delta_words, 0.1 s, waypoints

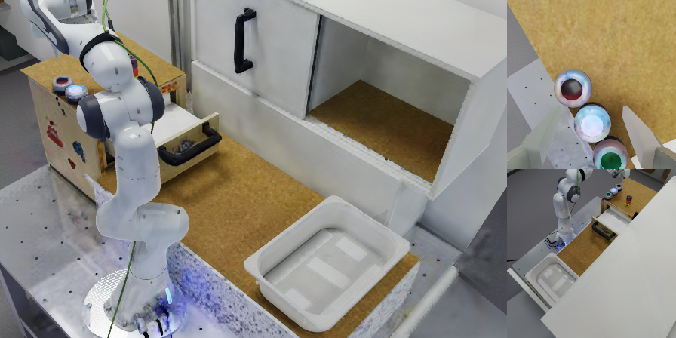R -546 924 1599, -10 98 16, 94 4 33, 72. Camera 1294, 3 65 76, 100 -5 0

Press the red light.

R left 36 down 55 near 6 cw 2 tipright 2 open 1
